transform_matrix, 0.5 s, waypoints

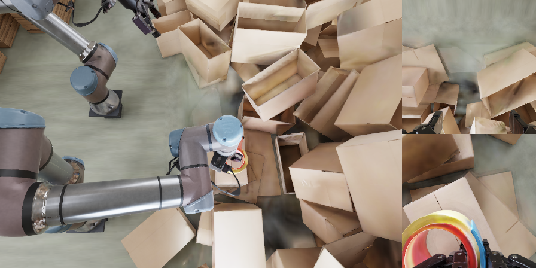R 610 -71 290, 9 2 -100, -88 47 -7, 23. L 378 344 534, 49 1 -87, -2 100 0, 87. Camera 513 -247 1047, 1 33 -94, 100 -2 0
right matrix: -0.465 -0.881 0.086 0.610 -0.883 0.468 0.022 -0.071 -0.060 -0.066 -0.996 0.290; gripper: 0.023
left matrix: -0.869 -0.021 0.494 0.378 -0.018 1.000 0.010 0.344 -0.494 -0.001 -0.870 0.534; gripper: 0.087

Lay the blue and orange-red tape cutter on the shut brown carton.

right matrix: -0.400 -0.912 0.088 0.605 -0.915 0.403 0.020 -0.057 -0.054 -0.073 -0.996 0.288; gripper: 0.000
